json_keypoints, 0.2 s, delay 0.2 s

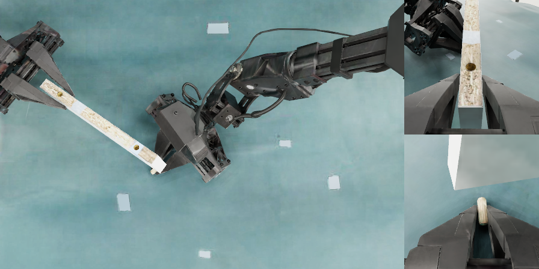R -46 86 12, -55 67 -50, 77 64 0, 6. L 56 228 74, -58 -81 -10, -81 59 -1, 16. Camera -166 2 797, 22 1 -98, 0 -100 -1
{"right": {"points": [20.6, 6.0, 72.2, -55.7, 77.8, 12.3, -35.4, 94.5, 12.3]}, "left": {"points": [126.0, 324.8, 85.7, 41.6, 238.5, 73.6, 70.6, 217.5, 73.9]}}

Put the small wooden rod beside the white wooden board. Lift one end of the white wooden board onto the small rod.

{"right": {"points": [20.6, 6.2, 72.4, -62.0, 72.7, 12.4, -29.1, 99.9, 12.4]}, "left": {"points": [125.8, 324.8, 85.3, 47.8, 233.8, 73.5, 64.1, 222.1, 73.6]}}
